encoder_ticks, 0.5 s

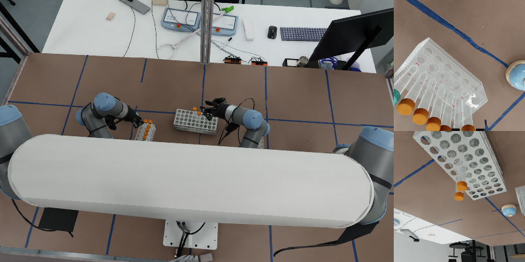R joints 33 -60 101 -34 92 203, 503 -25 272, 49 68 -54, -81 58 0, 36. L joints -44 -98 -111 -122 -117 -191, 452 315 158, 20 -28 -94, 84 55 1, 22. Camera -151 -27 1394, 42 3 -91, 7 -100 0
2418,1363,3197,1656,3093,4357,36,1543,938,780,660,720,-125,22

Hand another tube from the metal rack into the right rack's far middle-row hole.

2418,1363,3197,1656,3093,4357,36,1507,810,749,1033,650,159,22
